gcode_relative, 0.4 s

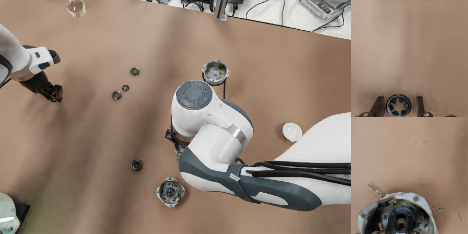R 356 17 33, 0 -1 -100, 1 -100 1, 14. L 419 540 12, 0 0 -100, 2 -100 0, 40. Camera 147 1 757, 38 9 -92, 25 -97 0

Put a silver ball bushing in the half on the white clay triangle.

T1 G91 G1 X-0.7 Y-0.2 Z0.0 A0.0 B0.0 C0.0 S29.0
T2 G91 G1 X0.4 Y0.6 Z3.1 A0.1 B-0.2 C0.2 S0.1
